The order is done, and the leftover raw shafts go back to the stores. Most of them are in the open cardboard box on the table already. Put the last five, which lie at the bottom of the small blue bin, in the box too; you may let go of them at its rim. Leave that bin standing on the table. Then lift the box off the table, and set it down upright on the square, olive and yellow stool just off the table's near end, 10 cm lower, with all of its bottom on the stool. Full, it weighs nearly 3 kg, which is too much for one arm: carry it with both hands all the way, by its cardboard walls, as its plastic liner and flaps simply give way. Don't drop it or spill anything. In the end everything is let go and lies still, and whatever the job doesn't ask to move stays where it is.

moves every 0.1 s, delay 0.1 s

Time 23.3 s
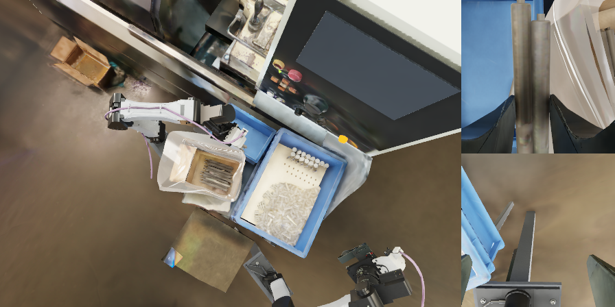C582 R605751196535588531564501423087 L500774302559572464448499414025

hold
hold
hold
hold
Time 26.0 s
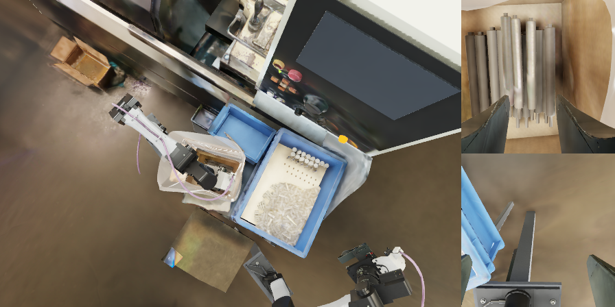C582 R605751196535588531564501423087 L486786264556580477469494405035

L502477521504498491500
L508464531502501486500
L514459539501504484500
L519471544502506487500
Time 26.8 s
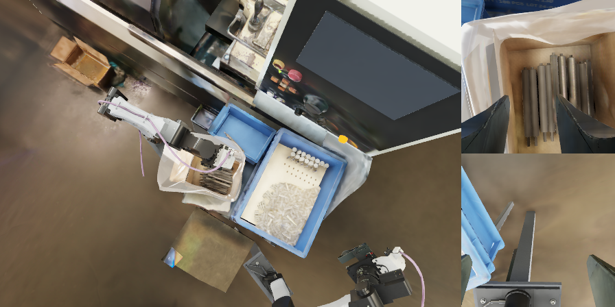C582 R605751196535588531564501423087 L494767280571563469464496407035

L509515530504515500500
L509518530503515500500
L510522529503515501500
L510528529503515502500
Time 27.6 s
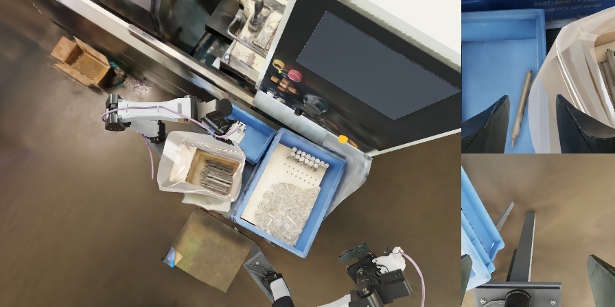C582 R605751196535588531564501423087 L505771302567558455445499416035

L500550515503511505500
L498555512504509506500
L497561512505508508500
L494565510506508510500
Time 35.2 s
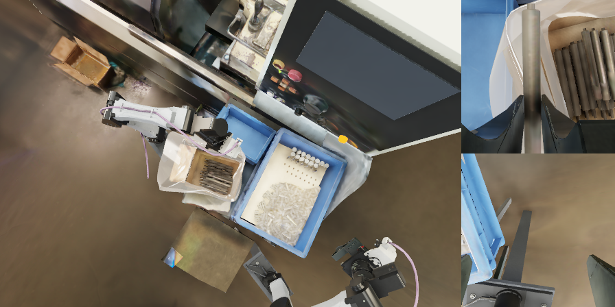C582 R601753201530588536575501434087 L496769292562570465451500413012

R476502523504472497494 L486504478500484502490
R475502523505472498500 L487509479500483503490
R475502523505472498500 L488521480501483505490
R475502523505473498500 L488531481502483506490
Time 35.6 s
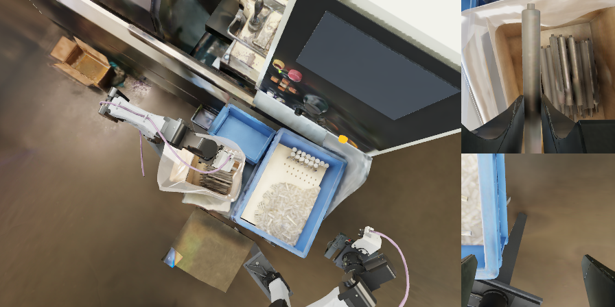C582 R595755207520587545590502456079 L491767279564570468457499410012

R481500517504479498500 L493532490503486506490
R482500515504481499500 L497542498504488509490
R481500515504481499500 L499549501505491510490
R480501515504481499500 L497554500505494511490
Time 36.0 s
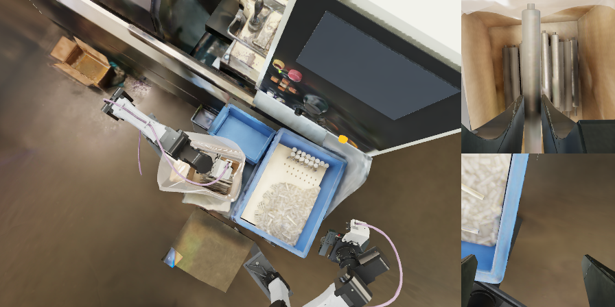C582 R589755213510585551598501479079 L488773272564573475467496406012

R477502518505478500494 L495549501506496511490
R474503520505476500494 L496541504507497510490
R470503523506474500495 L497532504506498508529
R468504523505473500500 L497528505506498507529
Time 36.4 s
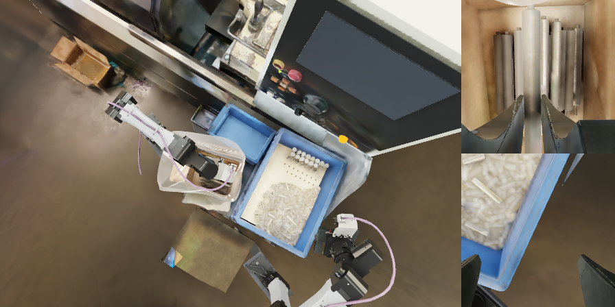C582 R583756217500584554600502496074 L487783271558578478470496405012

R467504523505472501500 L497524505506498506522
R467504523505472501500 L496524506506498506500
R465507523504472502495 L496507507505499505500
R463509524503473503495 L497490509505499504500
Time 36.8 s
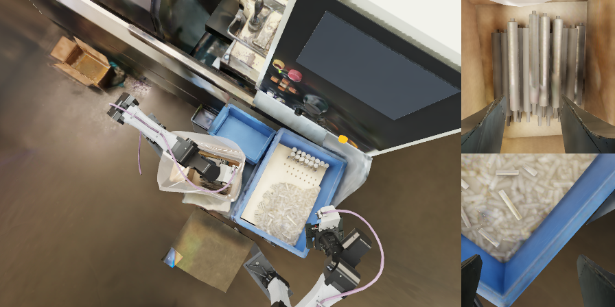C582 R573757225484582556596500527071 L487786271556581480471497404040

R461510523503473503495 L501474510503499502500
R461509523503473503500 L506465510
R473507516502481503500 L504481508
R472506516502482503500 L508486517502500499508
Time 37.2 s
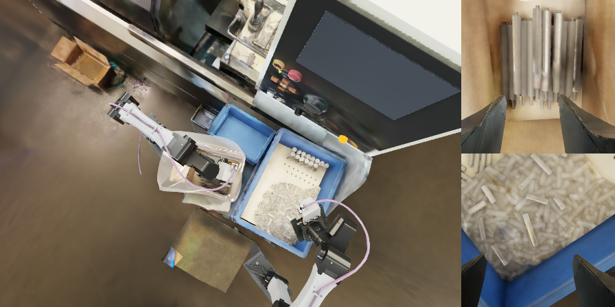C582 R561759231469580551586501551065 L486776272556581481471497404040

R468505517503481503500 L509487526503500500508
R469504516503482503500 L508487526503500500500
R467504517503482503500 L509490526502502498508
R463504518503482503500 L508497529501502498508
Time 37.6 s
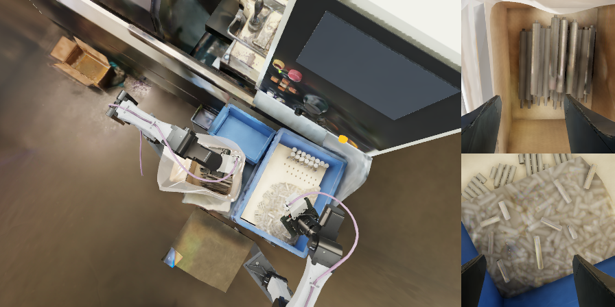C582 R553761235459580545575502566065 L489770279558580482473498404049

R465503518503483503500 L507502528502502498505
R463503517502484503494 L503505518502503500500
R461502517503483502494 L499512509503504502500
R458501518503483502500 L498515505503503504500
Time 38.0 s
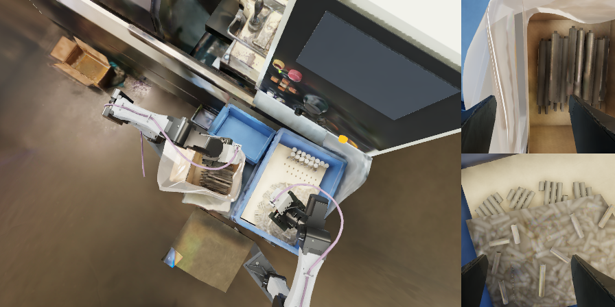C582 R543764239452579538565503576063 L492766285562576482474498404055

R457500517503485502500 L498516505503502504500
R457500516503486503500 L498516506503501504500
R455500515502487503500 L498516506503500504500
R454501514501489503500 L498512504502500504500
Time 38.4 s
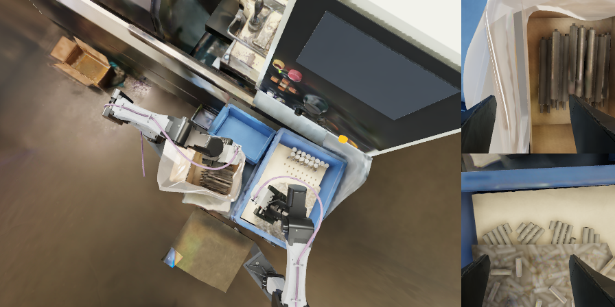C582 R530766243446579530550501587060 L492766285561577481471499404055

R453501513500490502500 L499508503
R454501511499492502500 L500505502
R470500509500496502500 L500505501
R471501508500498501500 L500504500
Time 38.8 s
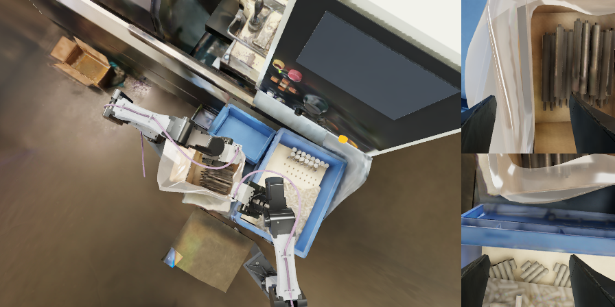C582 R513767247441578522536501593060 L492768287560578482471499404055

R466501508500498500500 L499503500
R456503508499496500500 L499502500
R470503506
R471502506498500500500
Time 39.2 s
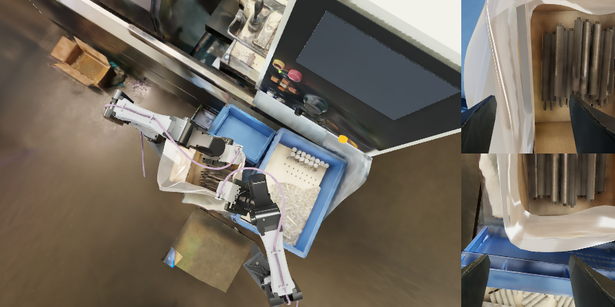C582 R504768249440578520531500595060 L492769286559579482471499404055

R466501508500500500500
R459501508500499500500
R469502505
R476502505
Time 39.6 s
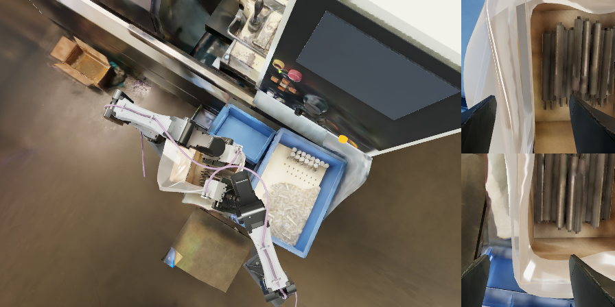C582 R492769250441579517528501596060 L492769287559579482471499404055

R478500506500502500500
R477500505
R479501504499500500500
R483501504
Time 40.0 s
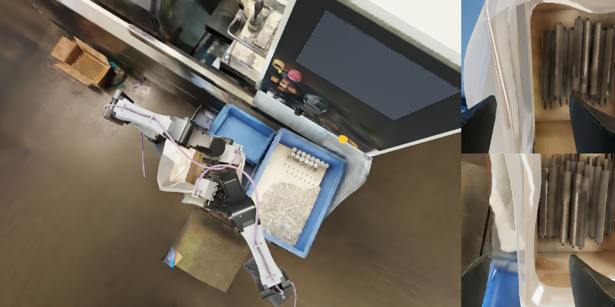C582 R485770250441579517528501596060 L492769287559579482471499404055

R485501504
R487501502
R487500502
R487500503
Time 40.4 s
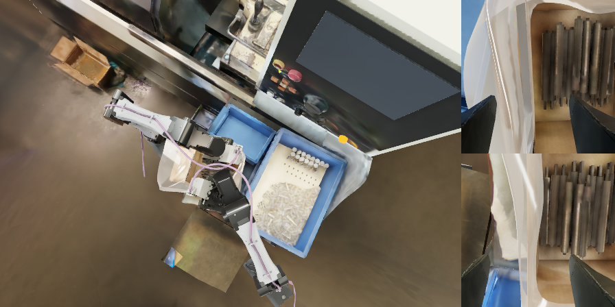C582 R481770251441579516528501596060 L492769287559579482471499404055

R487500503
R490501502
R493500502
R494500503
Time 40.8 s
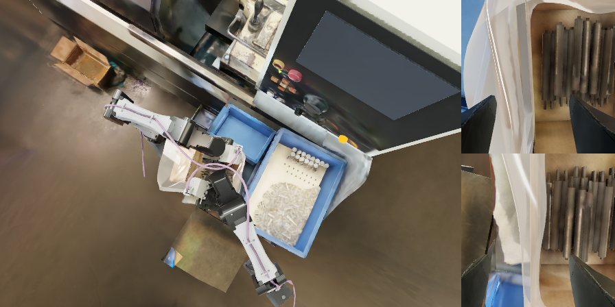C582 R479771251442580516528501596060 L492769287559579482471499404055

R494499503
R494499503
R494500503
R496500501
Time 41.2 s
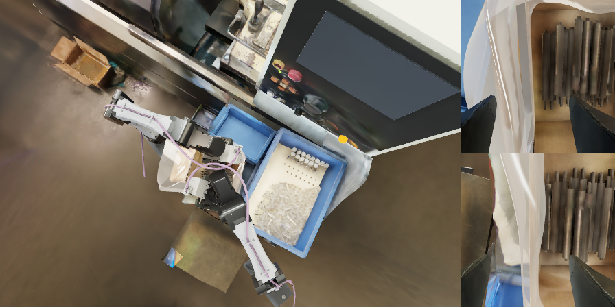C582 R479770251442580516528501596060 L491769287559579482471499404055

R498500501
hold
hold
hold
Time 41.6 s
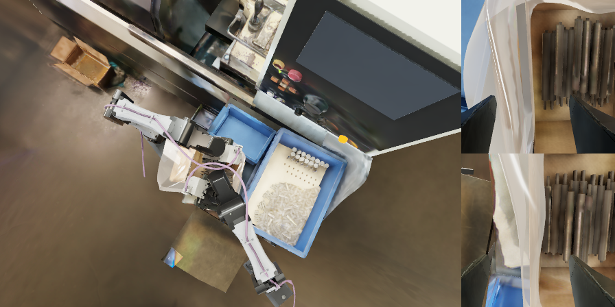C582 R478770252441579516529502596060 L491769287559579482471499404055

hold
R498511501503499495500 L502515500
R497522502505499491500 L504530500499500501500
R498534499505500487500 L504539501
R504531496502501488500 L503523501
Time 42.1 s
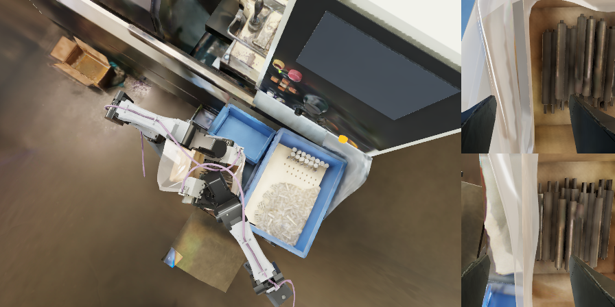C582 R475773253443580520528496596060 L492777286557580482471499404055

R508530497498501490486 L501520501500499503490
R509529499496501492486 L503517500501499505490
R508533498494500493492 L503522500502499507494
R507535496493500493500 L503522500502500507500
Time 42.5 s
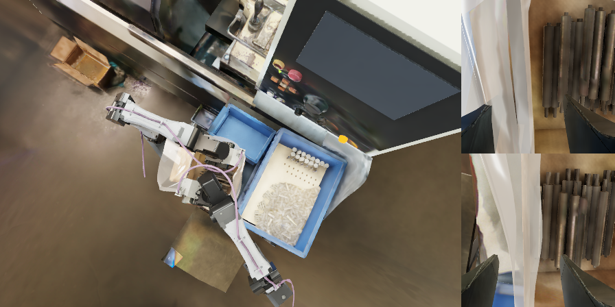C582 R475780253450584520528494596046 L492786287553583484472499404046

R507531496494500494500 L503516501501500505500
R506525496495499495485 L503512501501500504485
R505521496495499496485 L503510500500499503485
R505520496495499496491 L502509500500500502491
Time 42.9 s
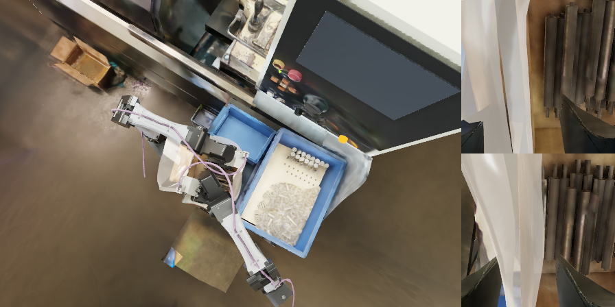C582 R476787253453587516528497596035 L492792287546588486472500404035

R505519495495499496500 L502508500500500502500
R506518495496499496500 L503507500500500502500
R506517495496499497500 L504507500500500502500
R506515494496499497500 L504505500
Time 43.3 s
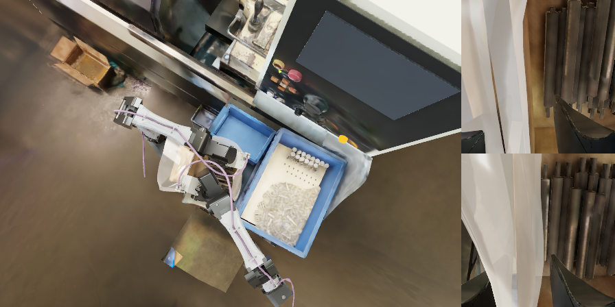C582 R475790253455588514528499596030 L491795287542590487472500404031

R506514495496499497500 L504502500
R505512495497499497500 L503500500
R505511495497499497500 L504499500
R506509495498499498500 L504499500
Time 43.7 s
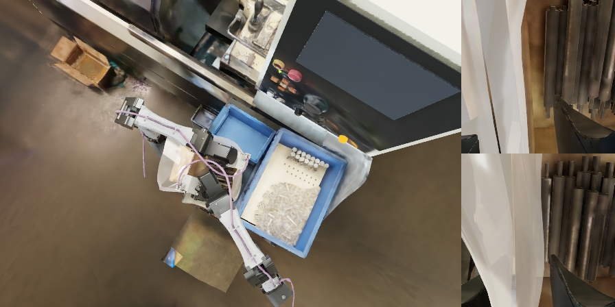C582 R476792253455589513528500596030 L491796287541590488472500404031

R506509495498499498500 L504498500
R505508495498499498500 L504498500
R503503498 L503499500
R502501499 L502499499
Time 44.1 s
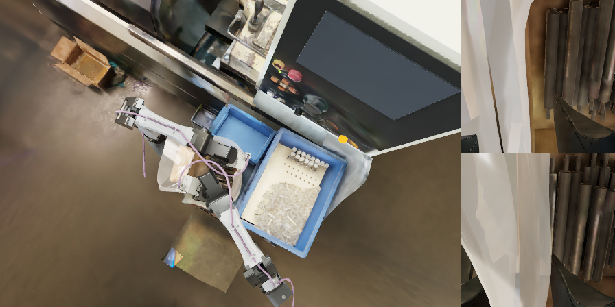C582 R476794252457589511528501596030 L492796287541590487472499404031

R502500500
hold
hold
hold
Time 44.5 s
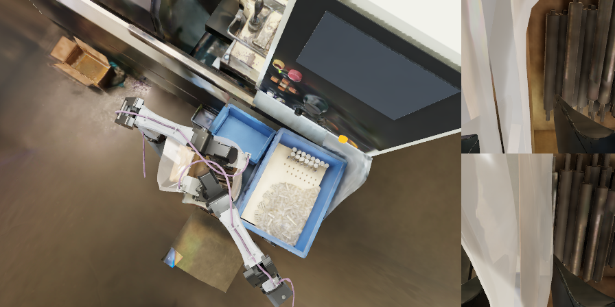C582 R477794252457590511527501596030 L492796287542590487472499404031

R501499500500501500470 L501500500501500500470
R501499500500500500470 L501500500501500500470
R500499499500500500488 L501499500501500500488
R499500498 L500499497
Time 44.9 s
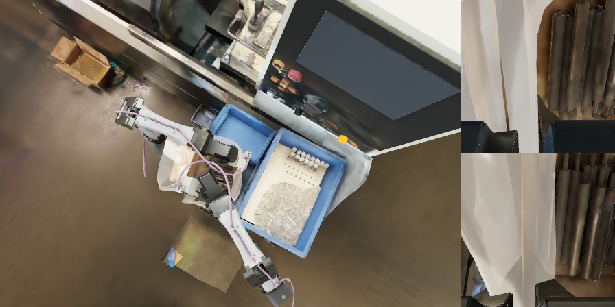C582 R477794252458590512526500596004 L492796288542590489473500404003

R499500498 L500499497
R499500498 L500499497
R499493498 L500490497
R499486498 L500480497
R498476500 L500469497
R497466500 L502458496498501497498
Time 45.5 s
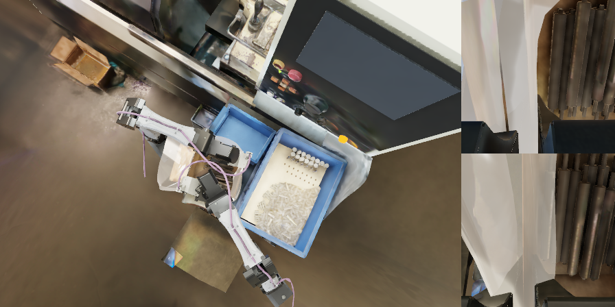C582 R477794252459590511526500597004 L492796288540591490475501403003

R497460500501501503497 L503451496497503494498
R497454501502503504497 L507444496497504491498
R500458503503505504497 L511447497498504488498
R501465504504505504497 L513453498498505486498
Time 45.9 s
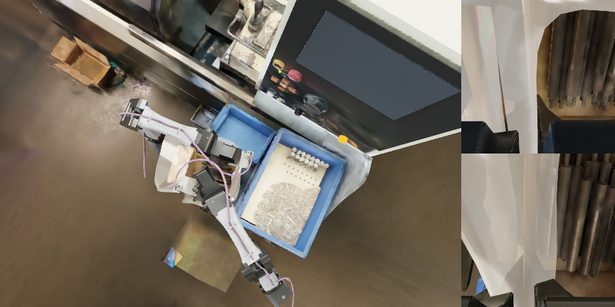C582 R476789251460591506522503597004 L490793288532594490477498403003

R500472504505505504497 L511460499499504487498
R500473504505505505497 L511461499499504487498
R500473504505505505497 L511461499499504487498
R500473504504505504497 L511461499499504487498
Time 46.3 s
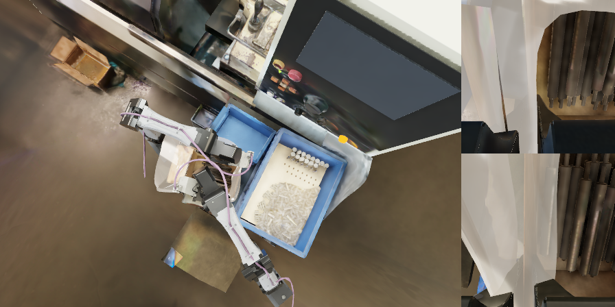C582 R476788251460592506522503597004 L490792288532594490477498403003

R501475503504505504497 L511463498498504487498
R501478502503504504497 L511467498498504488498
R500483502503503504497 L507474498498503490498
R499485500502502504497 L505477498497502491498
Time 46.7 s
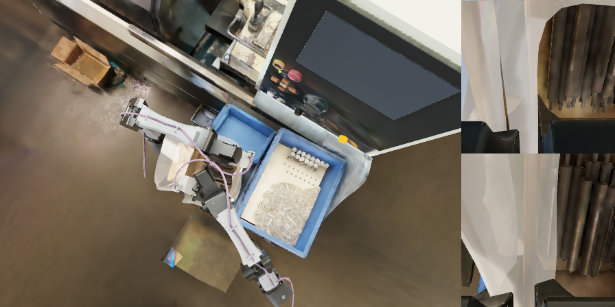C582 R476785252461592509525501597004 L491788288535593491474500403003

R500488499501501504497 L504482497497501493498
R500491498500500503497 L503487497497500495498
R500494498 L503490497498500496498
R499495499 L503491497498500496498
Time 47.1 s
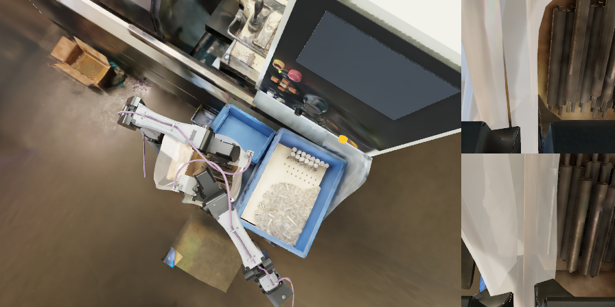C582 R476783252459591511526501596004 L492784288539592490473500404003

R499496499 L503492497498500497498
R499498499 L502494497
L502497497
L502498498
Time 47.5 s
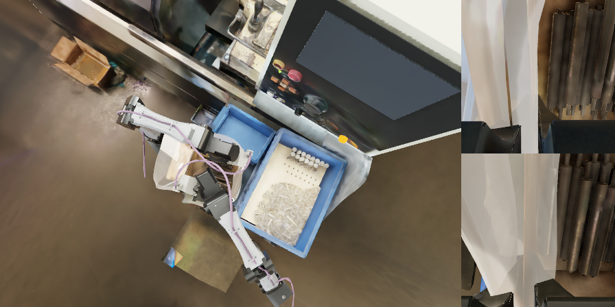C582 R476782252458590511527501596004 L492783288540591489473500404003

R499501500 L501499498
R499502500 L501499498
R498502500 L501499498
R498502500
R499502500
R499502500
R495503494500500500497 L498500492
R492503488 L495501486499500500498
R487504477500502500497 L491501476499502500498
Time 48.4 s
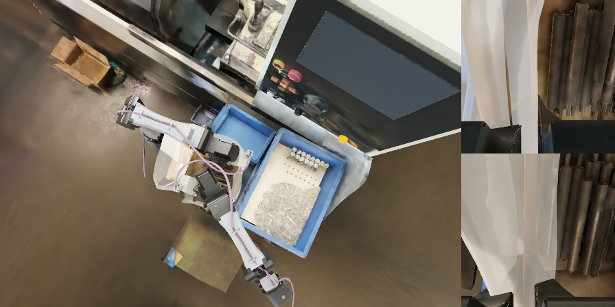C582 R476781252458590511527501596004 L492782288541591489473500404003

R483505471 L488502470
R480506465500504500497 L485503464499503500498
R478506462500504499497 L484504461499503500498
R483507469500503499497 L488504468
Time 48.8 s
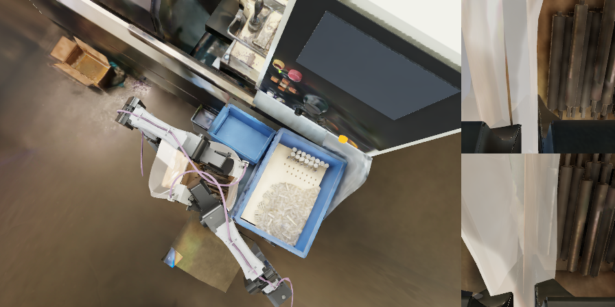C582 R471781242457590512530501595004 L488782278541590487469500405003

R483507469500504498497 L488505468500502501498
R483509468500504498497 L489506467501502501498
R487511473500504497497 L492507471
R485512469499504497497 L491510467502502502498
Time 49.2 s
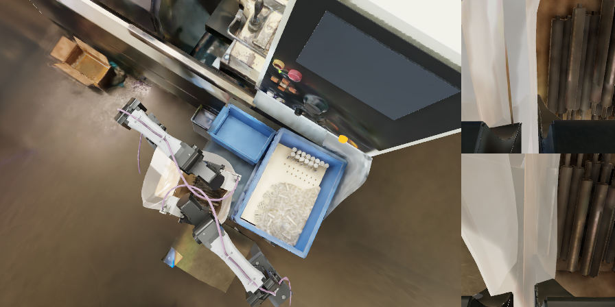C582 R465780232456589514533501594004 L483781267543589484465499406003

R483514466500504496497 L489512464502502503498
R486515471500504496497 L491512470503501503498
R485515469500504496497 L489513467503501503498
R482515466500504496497 L488513465503501503498
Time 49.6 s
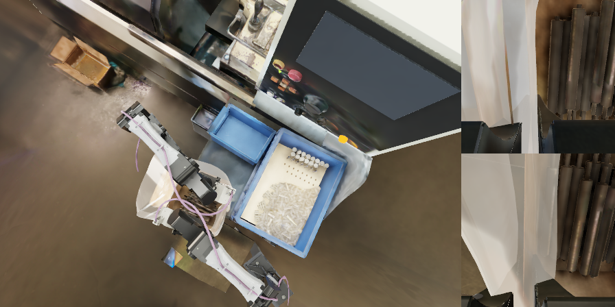C582 R460780222457589515537502593004 L479781256542589481461499408003

R486516472500504496497 L490513470503501503498
R486516470500504496497 L489515467503501503498
R483517465501504496497 L489516464503501503498
R487517471501504496497 L492515469503500502498
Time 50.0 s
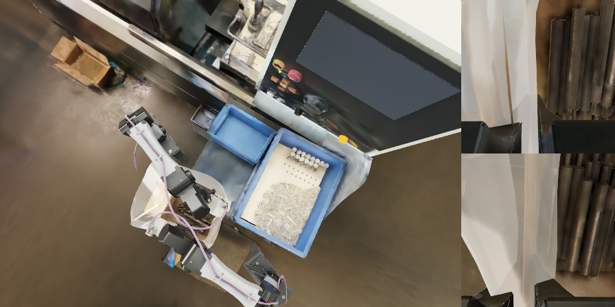C582 R454780212458589517540502591004 L475782245541589480457499410003

R490519468501504496497 L493517466503501502498
R492520464501503497497 L496518463503501502498
R496519470502503496497 L499517468503500502498
R501520468501503496497 L503519466503500501498
